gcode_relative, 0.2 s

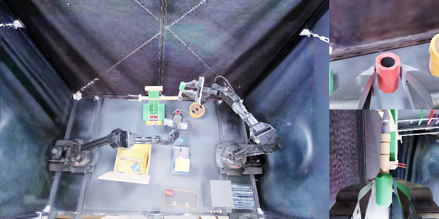R 326 -127 333, 22 95 -24, -97 23 1, 28. L 285 -121 89, 95 -19 -23, -19 -98 1, 23. Camera -228 18 1229, 42 -4 -91, 1 -100 5

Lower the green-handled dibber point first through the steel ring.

T1 G91 G1 X-0.1 Y0.4 Z-9.8 A0.7 B-0.3 C0.0 S0.0
T2 G91 G1 X14.3 Y-2.8 Z0.1 A0.0 B0.2 C-0.1 S0.0
